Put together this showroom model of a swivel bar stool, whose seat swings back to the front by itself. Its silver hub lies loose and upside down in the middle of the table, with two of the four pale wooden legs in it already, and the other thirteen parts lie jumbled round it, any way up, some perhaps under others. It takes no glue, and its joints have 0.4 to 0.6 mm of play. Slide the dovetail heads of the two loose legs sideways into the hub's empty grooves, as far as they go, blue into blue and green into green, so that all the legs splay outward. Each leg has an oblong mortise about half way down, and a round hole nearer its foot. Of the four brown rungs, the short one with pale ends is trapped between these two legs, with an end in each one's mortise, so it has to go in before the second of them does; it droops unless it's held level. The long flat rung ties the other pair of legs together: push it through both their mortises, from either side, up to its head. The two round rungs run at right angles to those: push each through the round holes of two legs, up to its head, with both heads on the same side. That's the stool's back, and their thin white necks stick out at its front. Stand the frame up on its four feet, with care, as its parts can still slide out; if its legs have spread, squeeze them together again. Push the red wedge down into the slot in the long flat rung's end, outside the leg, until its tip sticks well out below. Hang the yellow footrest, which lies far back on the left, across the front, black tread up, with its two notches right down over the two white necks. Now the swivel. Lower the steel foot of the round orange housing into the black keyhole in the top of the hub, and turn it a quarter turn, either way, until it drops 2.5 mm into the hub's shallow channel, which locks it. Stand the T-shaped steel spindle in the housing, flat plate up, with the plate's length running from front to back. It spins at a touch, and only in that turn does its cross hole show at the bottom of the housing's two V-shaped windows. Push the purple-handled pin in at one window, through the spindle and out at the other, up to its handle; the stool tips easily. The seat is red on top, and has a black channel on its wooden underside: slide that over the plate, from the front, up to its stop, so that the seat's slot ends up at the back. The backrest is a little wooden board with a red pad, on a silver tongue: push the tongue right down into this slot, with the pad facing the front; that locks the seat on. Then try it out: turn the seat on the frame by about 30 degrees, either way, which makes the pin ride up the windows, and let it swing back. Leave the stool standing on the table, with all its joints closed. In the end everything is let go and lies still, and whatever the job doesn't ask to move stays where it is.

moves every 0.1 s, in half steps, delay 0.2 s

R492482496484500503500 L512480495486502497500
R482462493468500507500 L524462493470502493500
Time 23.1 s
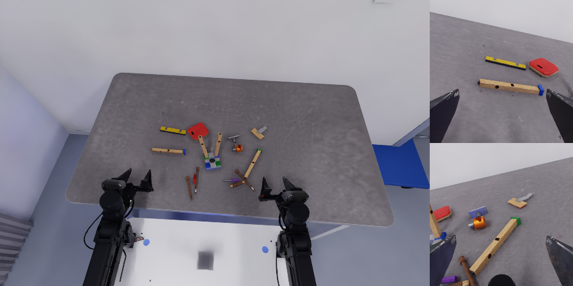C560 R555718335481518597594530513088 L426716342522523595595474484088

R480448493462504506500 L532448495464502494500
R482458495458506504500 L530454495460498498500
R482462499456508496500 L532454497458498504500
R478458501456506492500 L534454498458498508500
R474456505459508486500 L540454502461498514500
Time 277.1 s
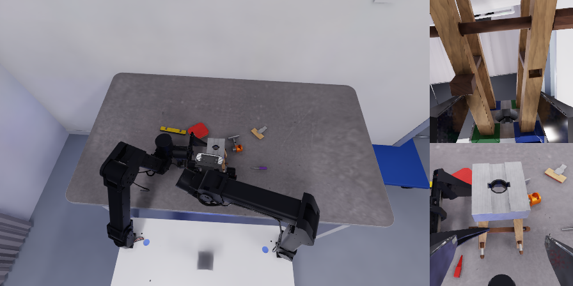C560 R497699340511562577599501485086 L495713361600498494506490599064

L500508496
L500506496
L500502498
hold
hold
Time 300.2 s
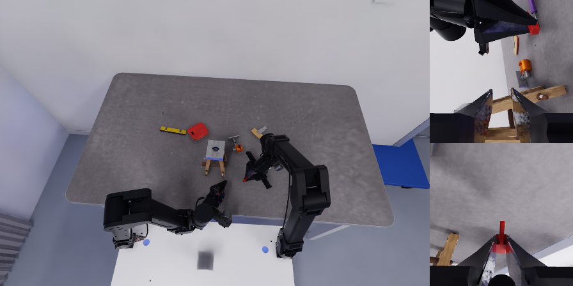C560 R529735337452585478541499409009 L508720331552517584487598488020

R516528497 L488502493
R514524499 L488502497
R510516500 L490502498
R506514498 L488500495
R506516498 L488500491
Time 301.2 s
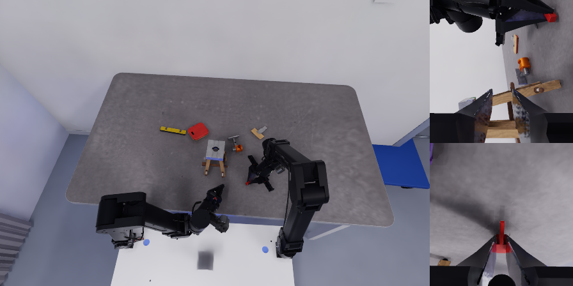C560 R533744337454586478543500410009 L505719326552517584487598488020

R504504498 L494502502
R504502498 L494502502
R504502498 L494502502
R504502498 L494502502
hold
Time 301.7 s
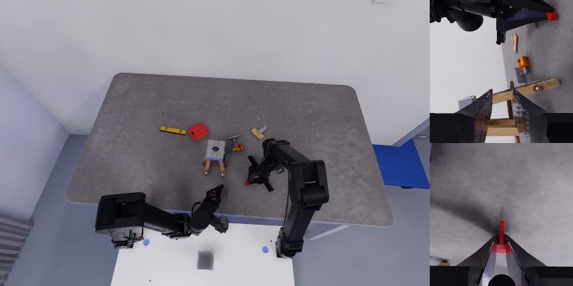C560 R533744337454586478543500410009 L504719327551517584488598488020

hold
hold
R500500500500500498514
R500500500500500498512
R500500500500500500509
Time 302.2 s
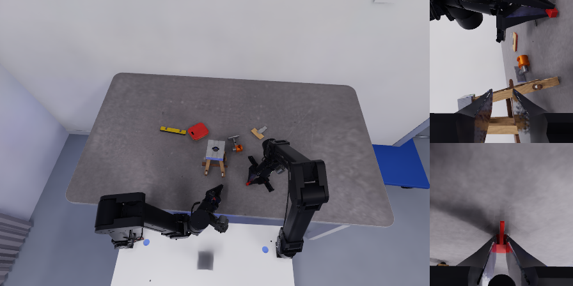C560 R533745337455586478543499410011 L504720327551517584488598488020

hold
hold
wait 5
R508482506
R518466509
R518454507506500498506
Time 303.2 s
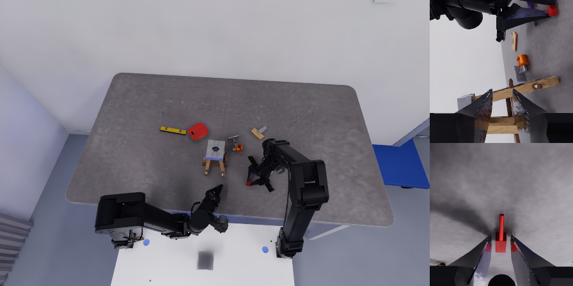C560 R534744337455586477543499410019 L504720327551517584488598488020

R512450501510502496506
R502458496511502483500
R492466490511502475500
R487480487511500467500
R491492488508502464500
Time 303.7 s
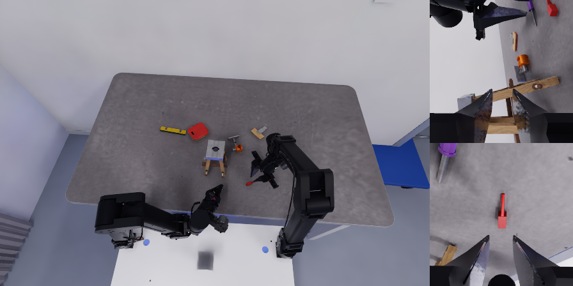C560 R536735338460590484543503410023 L504720327551517584488598488020

R496498492510502459500
R496498496512502459500
R496494500516502463500
R496492504518504465500
R498500506517504475500
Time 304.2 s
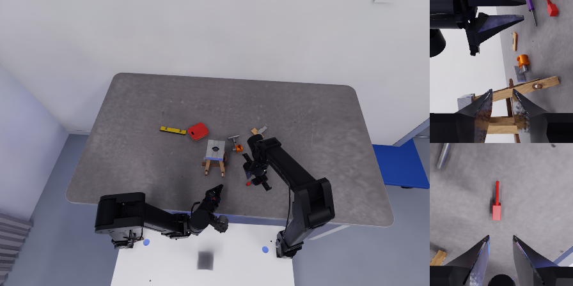C560 R532733335491599492546497411023 L504720327551517584488598488020

R502510508511504485500
R504514506508504492500
R502516506508502492500
R500516506506502492500
R500514506506502494500
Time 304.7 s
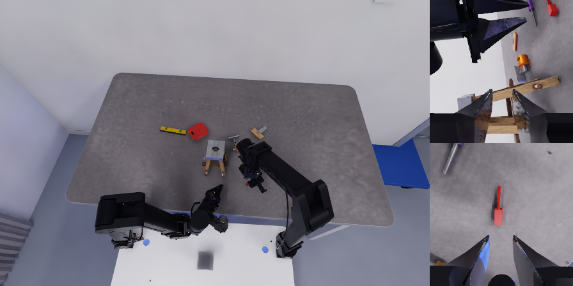C560 R532735335503600500545498411023 L504720327551517584488598488020

R502506504504502496500
R502502504
R502500504
R502500504
R502500504
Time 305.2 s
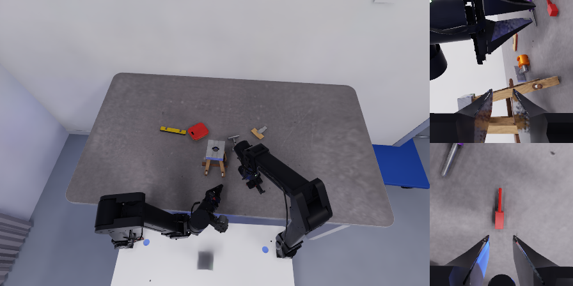C560 R532737336505600501544499410023 L504720327551517584488598488020

R502500504
hold
hold
hold
hold
R500514500502500502500
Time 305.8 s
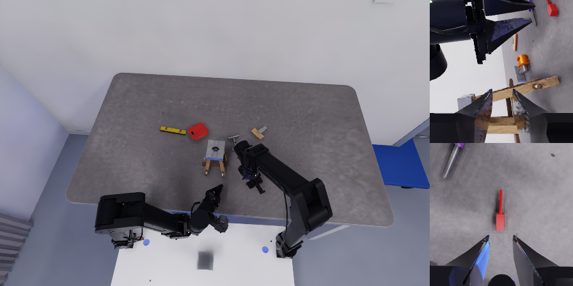C560 R532737336506600502544499410023 L504720327551517584488598488020

R500526500
R500528502
R500522504
R500516502500500504500
R500514500
R500516500
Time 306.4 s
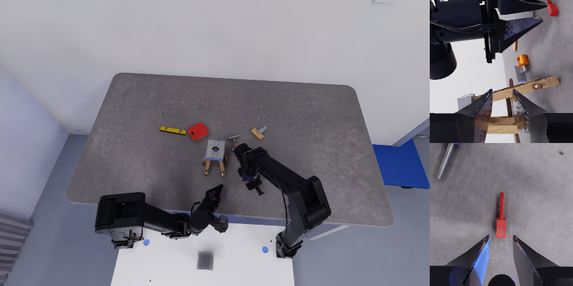C560 R532742336505600503544500410023 L504720327551517584488598488020

R498516498
R498516498
R498512498
R498506498500500502477
R498502498500500502477
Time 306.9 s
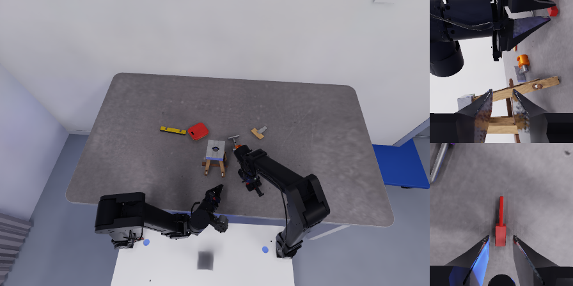C560 R533745336505600503544500410023 L504720327551517584488598488020

R498500498498500502489
R500500498498500502492
R500500498498500502492
R498500500500500502492
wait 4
R498482498
R498462498
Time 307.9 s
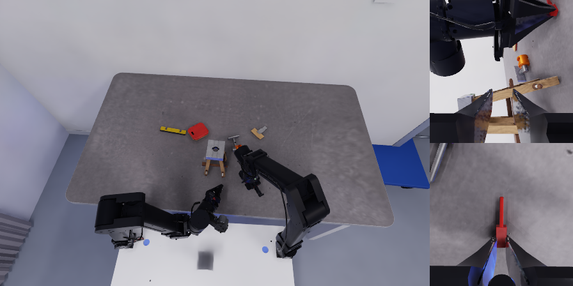C560 R532745336504600503544501410009 L504720327551517584488598488020

R490456504503510512492
R482464509503520522492
R476472509501524530492
R472476511502526534492
R471476513502526534492
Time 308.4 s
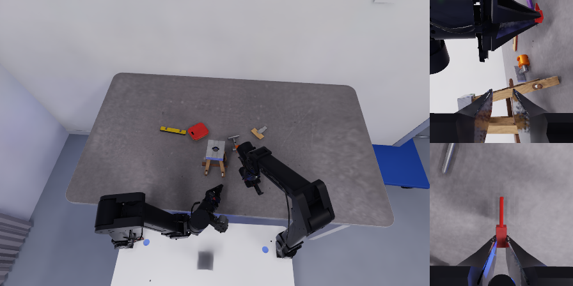C560 R529738337494600504537506407009 L504720327551517584488598488020

R469478515502524534492
R471474515502524536492
R471472515502522536492
R473468515502522538492
R473466517500520538492
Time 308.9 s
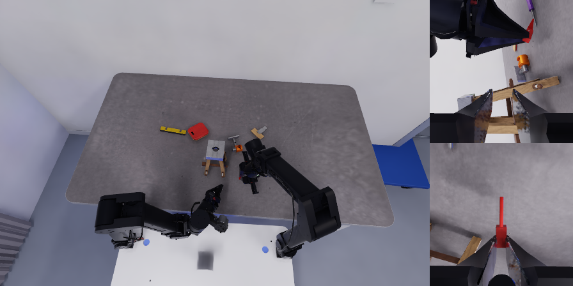C560 R522732340467594508516513402009 L504720327551517584488598488020

R475462517500520538492
R475460517500518540492
R475458517500516540492
R475456519500514540492
R475456521500512542492
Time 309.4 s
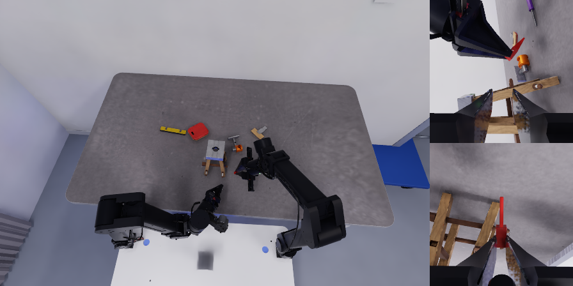C560 R517724343442580514496515401009 L504720327551517584488598488020

R477456521500512542492
R479456521500508544492
R479456521500506544492
R477462521498502544492
R477468521498498544492
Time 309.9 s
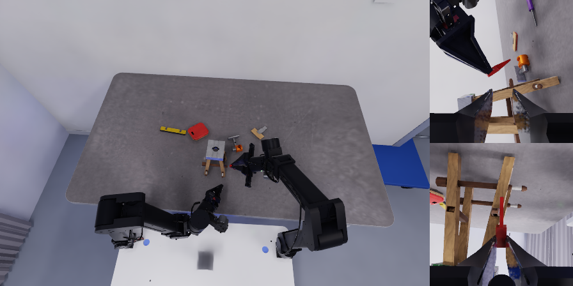C560 R511714348419555520482509402009 L504720327551517584488598488020

R479476517496494544492
R481480513498492542492
R486484509499492528492
R492490504501494518492
R494500500501494514492
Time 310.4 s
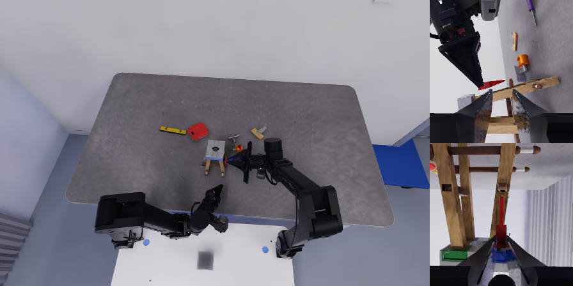C560 R508711351406530516483500401009 L504720327551517584488598488020

R496508498499494514492
R496504498500494510492
R498498500502496506492
R498494500
R500496500
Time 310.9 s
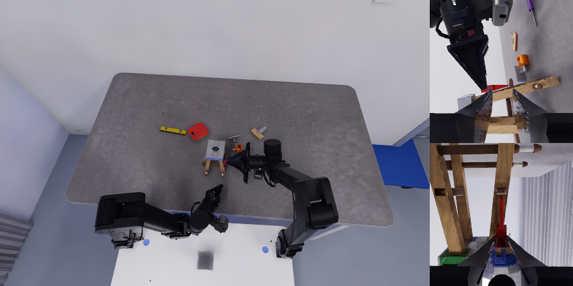C560 R507712351403521512487498401009 L504720327551517584488598488020

hold
hold
hold
hold
hold
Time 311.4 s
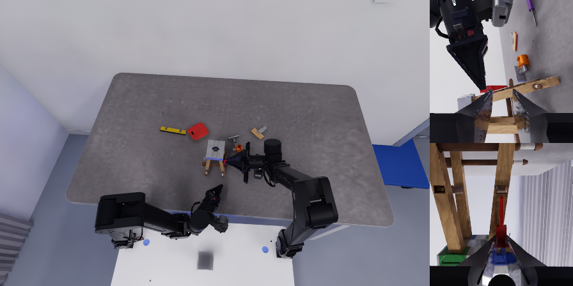C560 R507711351403520512487498401009 L504720327551517584488598488020

R500502500
R500506500
R500510498
R500512498
R500510500
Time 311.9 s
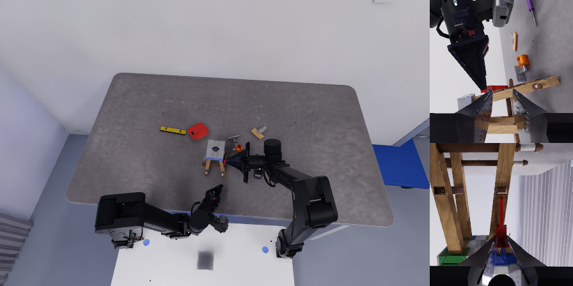C560 R507712350403520512488498401009 L504720327551517584488598488020

R500510500
R500506500
hold
hold
hold
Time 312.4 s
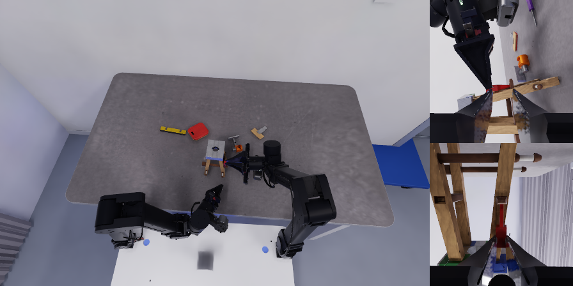C560 R507714350403520512488498401009 L504720327551517584488598488020

R498508500
R496514500
R496514498
R498512500
R498514500
R498516500500502498492
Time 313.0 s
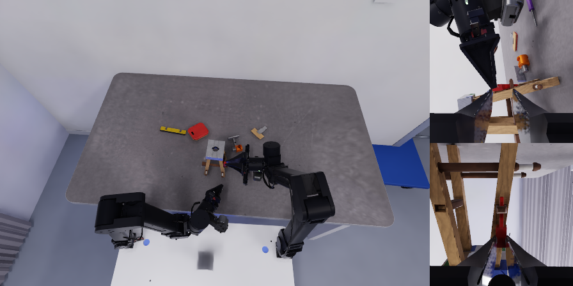C560 R507716350403520512487498401009 L504720327551517584488598488020

R498510502
R498506502
R500504502
hold
hold
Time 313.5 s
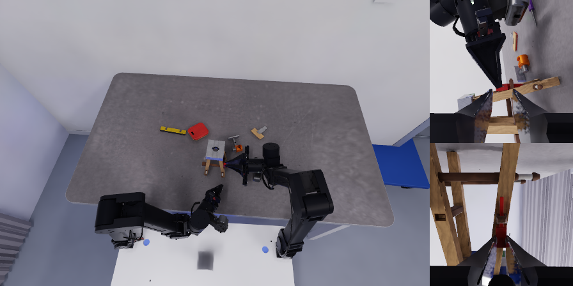C560 R507718350403520512487498401009 L504720327551517584488598488020

hold
R500502502500502498514
R500502502500502498509
R500502500500502500506
hold
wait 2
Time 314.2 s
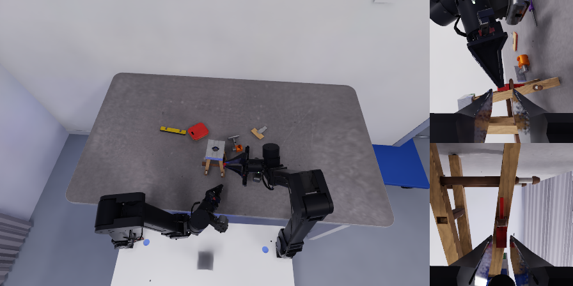C560 R507719350403521513486498401017 L504720327551517584488598488020

hold
hold
hold
hold
R504498500 L511476516494498498489
R508496500 L519452529488494497489
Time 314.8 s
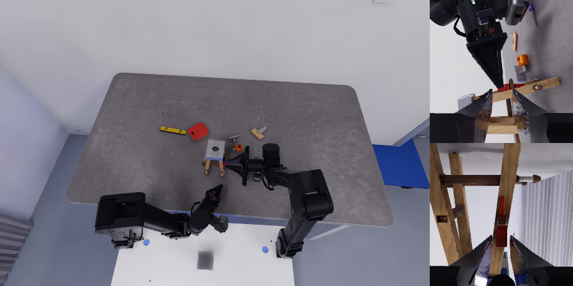C560 R507718351403521514486498401017 L504720327551517584488598488020

R512496499 L524442537484494495495
R514494499 L510448534484494499500
R512494497 L500448534484492499500
R510494498 L495444532482492499500
R510494498 L492450540480490497500
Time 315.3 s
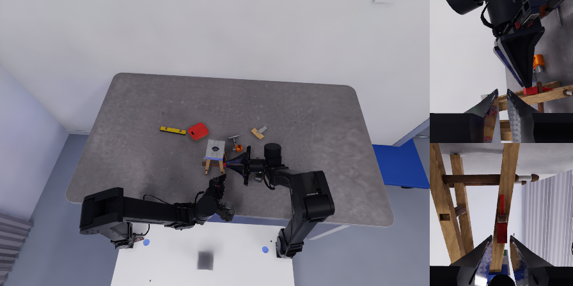C560 R509718350403521514486497401017 L507705335546523586493597478009

R512494499 L488456549478488495500
R512494499 L486464549476488495500
R510492500 L482470553474486493500
R510490502504498500500 L479478559472484491500
R508492502 L482488547478486493500
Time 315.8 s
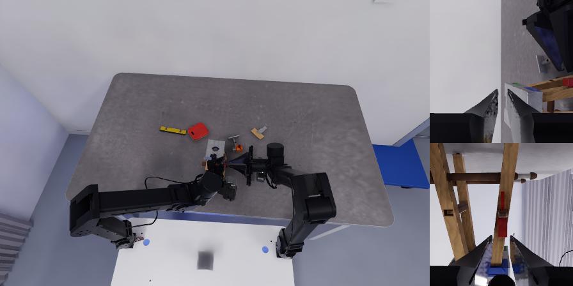C560 R511717350403521514486497401017 L505694346540533586501593463009

R510492504 L484500547476486493500
R510490504 L483502557472484491500
R508490502 L484502545480486493500
R506490502504500500500 L480506545480484493500
R508488506 L478510553473482489500
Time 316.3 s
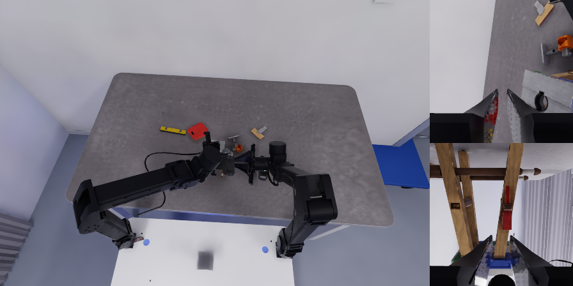C560 R513716351403521514486499401017 L499689360529547583515584447009

R508490506 L480508543480484491500
R508490506504500500500 L478512539480484491500
R508486506504500498500 L478516547475482489500
R508486506 L478512541482484491500
R508486506504502498500 L474518539480484491500
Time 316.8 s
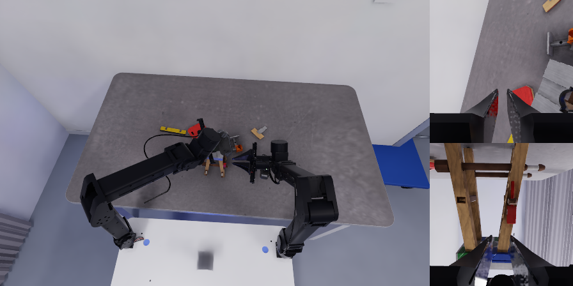C560 R514714353404522515485501401017 L495690372523558578530572438009

R510484506 L474520545475482487500
R508486508 L476516535481484489500
R500484498 L471520533481482489500
R491478488498498502500 L472522539477480487500
R494482492 L473520533482484491500
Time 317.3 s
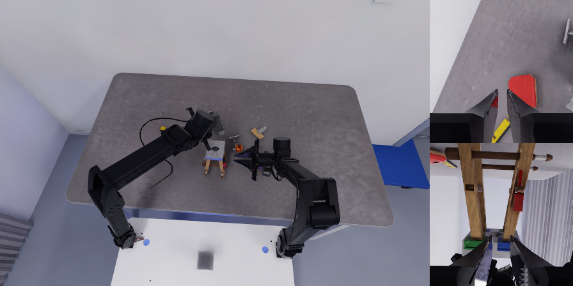C560 R516710354404522516484503401017 L488693381517567572545560434009

R485490485492496504500 L469524529482482491507
R477488475488494507500 L468528536477480487507
R481488481492494506500 L473522529484484491500
R494492492 L467528528482482491500
L467530534479478485500
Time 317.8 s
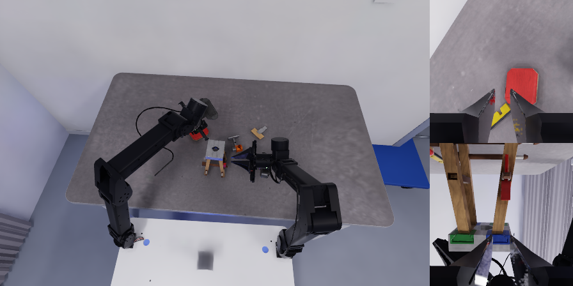C560 R512707350403520512487499401017 L479697391511575565561546436016

L471526527483482489500
L465532526484480491500
L467536530481480487500
L471532523483482489500
L465538524484480491500
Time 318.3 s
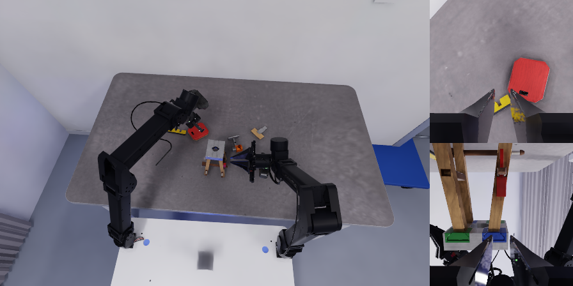C560 R512707350403520512488498401017 L473702397509581558573534441016

L469542527483480487500
L471542525485482489500
L467550524484482491500
L471554525485482489500
L469560527483482489500
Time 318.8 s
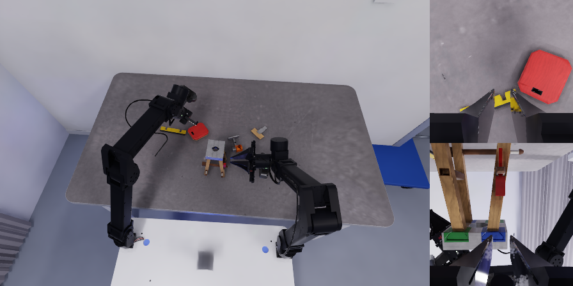C560 R512707350403520512488498401017 L464710405507586550585521452016

L467562528485480489500
L469562525487480489500
L473560523488482491500
L483542517492490492500
L486536511492492494500
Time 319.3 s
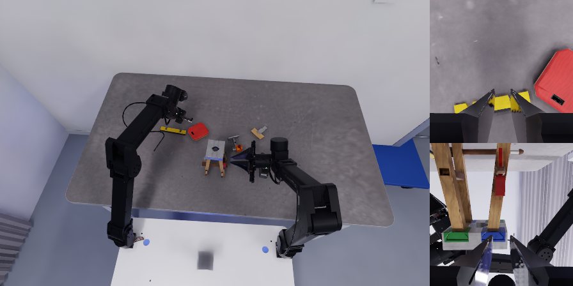C560 R512707350403520512488498401017 L456723411507591542593509465016

L488532511494492494500
L486538511494492494500
L486532509494492496500
L490528506494494496500
L494524502494496496500
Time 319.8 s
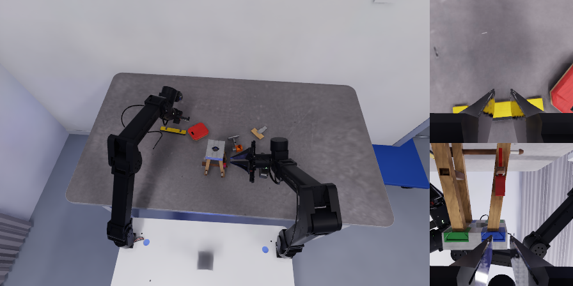C560 R512707350403520512488498401017 L451730414508592538596503472016

L494520502496496496500
L494520504
L494522504496496498500
L494526502494496498500
L496518500
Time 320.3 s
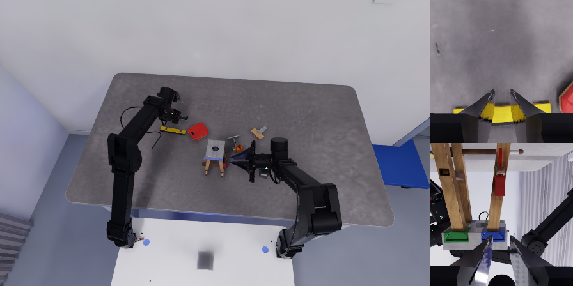C560 R512707350403520512488498401017 L449733415508592537597501476016

L498510498
L502508498
L502508498
L502508498
L502508498
L500506498
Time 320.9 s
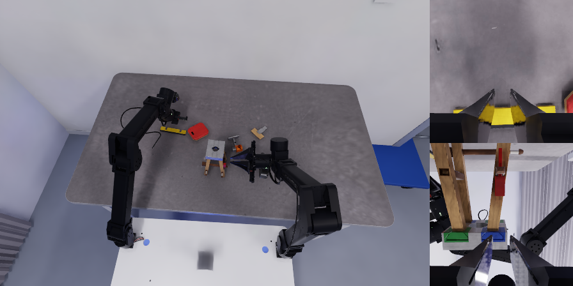C560 R512707350403520512488498401017 L449735416508593536598500478016

L500504498
hold
hold
L502516498500502500500
L502528496
L502526496500502500500
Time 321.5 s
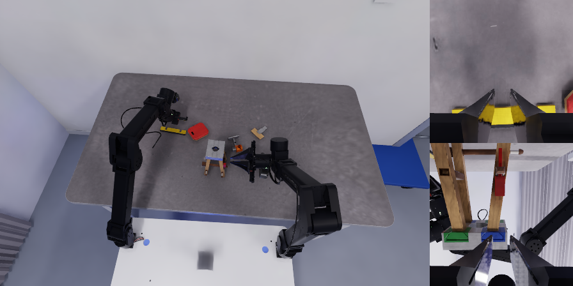C560 R512707350403520512488498401017 L449736415509593535598499478016

L502518500
L502516502
L502516500
L502514500
L502516500
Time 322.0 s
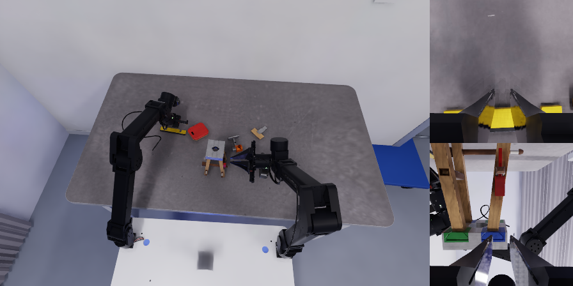C560 R512707350403520512488498401017 L449741414509593534598499478016

L502516500
L502514500
L502508500
hold
hold
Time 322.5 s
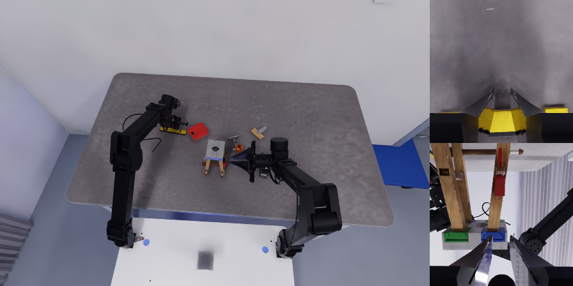C560 R512707350403520512488498401017 L449745414509593535598499478016

hold
L499502486
L495500472
L492496464
L490496464
L490496464
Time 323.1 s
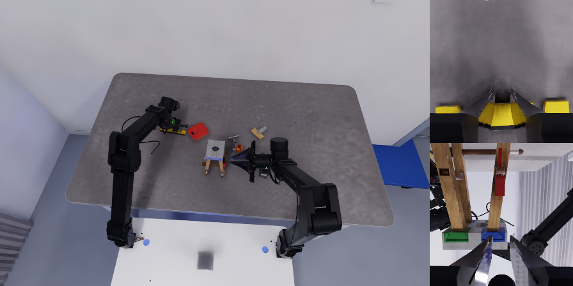C560 R512707350403520512488498401017 L448745411509593535597499478016

L490496464
L490496464
L488496464500500502500
L491488474
L495480484
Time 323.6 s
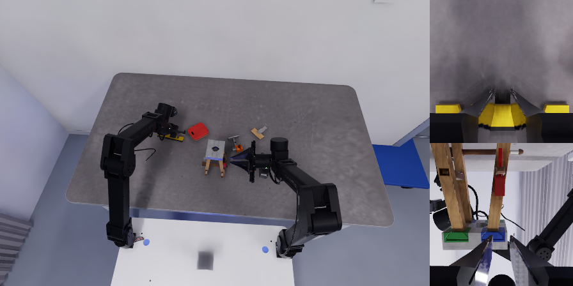C560 R512707350403520512488498401017 L446745403509593535597499477016

L498468496
L498458502
L500456508
L501456512
L500470506
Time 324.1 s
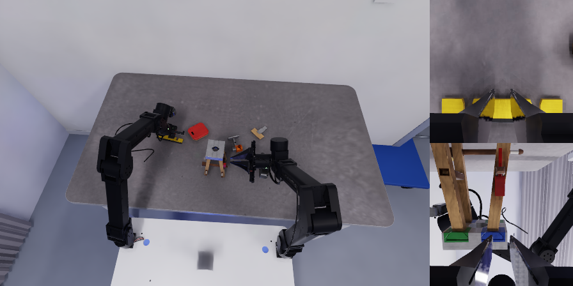C560 R512707350403520512488498401017 L446740401509594534597499477016

L498486500
L498496498
L498494500
L498494500
L498494500
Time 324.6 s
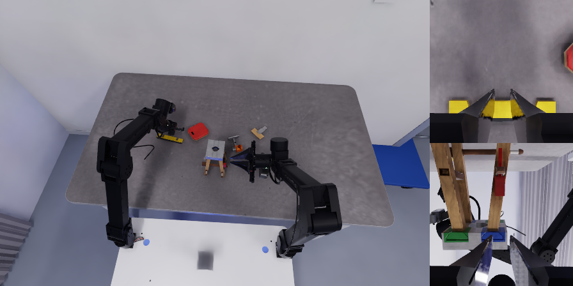C560 R512707350403520512488498401017 L446737402509594534597499477016

L498494500
L500494502
L500494502
hold
hold
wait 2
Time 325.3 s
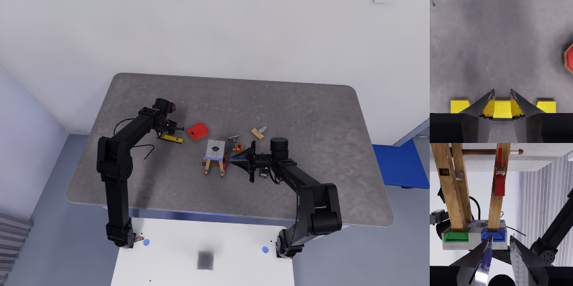C560 R512707350403520512488498401017 L446736402508593535597500477016

hold
R496490492510500494511 L498502500496514502512
R491480482520502489511 L494502502492528504512
R493478478525502485507 L492508500490538504507
R495482480527502483500 L492518492488540507500
R497486478525502483500 L496516492488542505500
R497484476525502483500 L496512494490542502500
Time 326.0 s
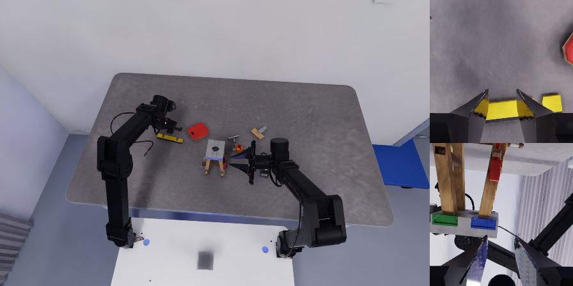C560 R511703346404524514488511401026 L444735403511595531592502461027

R499486476525502483500 L496512492490542500513
R501488476527502481500 L496512492490542500513
R503492474527502481500 L498512490490542498507
R505492472525500481500 L495510488490542498500
R505494474525500481500 L495510488492542496500
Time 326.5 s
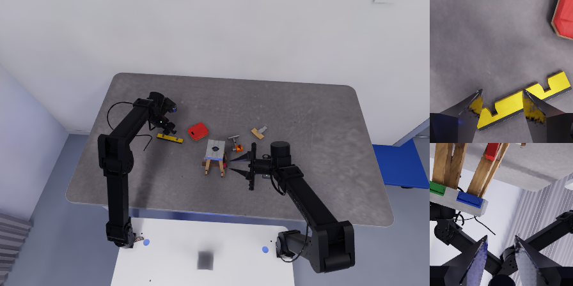C560 R510698339408532520491533406026 L442735402517596521575501434040

R505494474525500481500 L497510488492542494500
R505496476525500481500 L497508488494542492500
R505500476525500479500 L497508486494542492500
R505502478525498479494 L497506486494542490500
R505502480525498477494 L499506484494542490500
